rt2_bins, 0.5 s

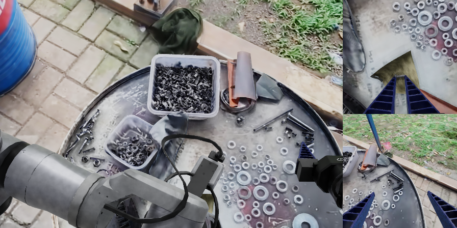R 443 -217 112, 81 13 -57, 16 -99 -1, 103. L 300 9 20, 37 -13 -92, -33 -95 0, 18. Camera 126 20 764, 45 8 -89, 17 -99 0

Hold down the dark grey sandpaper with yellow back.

0 128 128 128 128 128 128 0 128 128 124 128 128 128 227
